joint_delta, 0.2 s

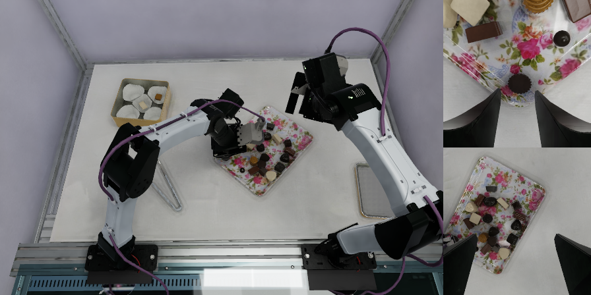R joints 22 79 86 -57 20 31, 327 -216 258, 68 -9 -72, -24 -96 -10, 87. L joints -41 117 90 -45 16 45, 316 5 48, 4 -38 -92, -100 -3 -3, 37. Camera -171 0 948, 49 2 -87, 0 -100 -2

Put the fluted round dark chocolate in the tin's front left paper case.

L503522506499507501501
